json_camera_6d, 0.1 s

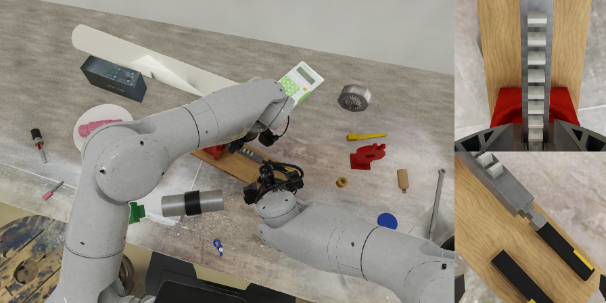R 121 85 865, 4 -23 97, 94 -32 -12, 83. L 24 -35 902, -21 26 94, -49 81 -33, 35. Camera 965, 0 -39 -92
{"right": {"position": [0.121, 0.085, 0.865], "rotation": [-0.341, -0.918, -0.204, 0.939, -0.322, -0.120], "gripper": 0.083}, "left": {"position": [0.024, -0.035, 0.902], "rotation": [0.846, 0.531, 0.049, -0.487, 0.808, -0.331], "gripper": 0.035}}

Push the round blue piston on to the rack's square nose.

{"right": {"position": [0.179, 0.105, 0.866], "rotation": [-0.470, -0.881, -0.061, 0.880, -0.462, -0.110], "gripper": 0.078}, "left": {"position": [0.025, -0.031, 0.903], "rotation": [0.846, 0.532, 0.041, -0.489, 0.803, -0.340], "gripper": 0.035}}
